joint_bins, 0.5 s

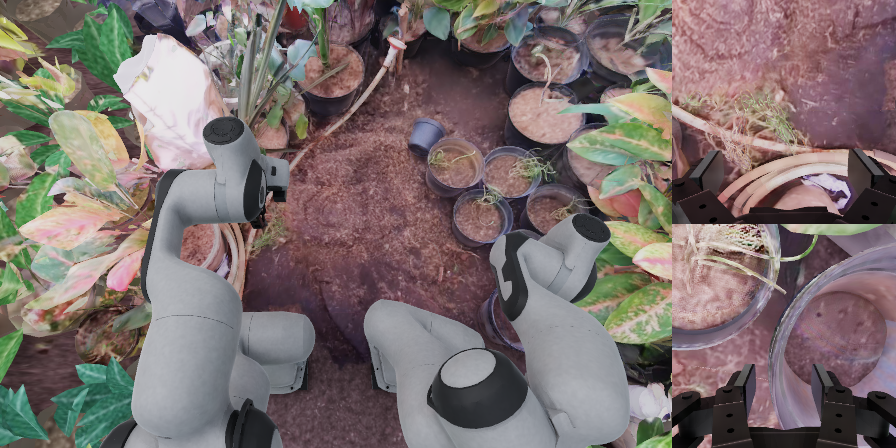R joints -20 -29 -44 -160 -38 128 -3, 143 -493 170, -16 -3 -99, -95 -26 16, 39. L joints 1 -41 1 -155 0 112 46, 318 187 298, -4 0 -100, -100 0 4, 85. Camera 1 -4 1124, 31 1 -95, -1 -100 -1

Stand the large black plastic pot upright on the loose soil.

128 129 127 128 128 129 127 110 128 128 128 128 128 128 128 255
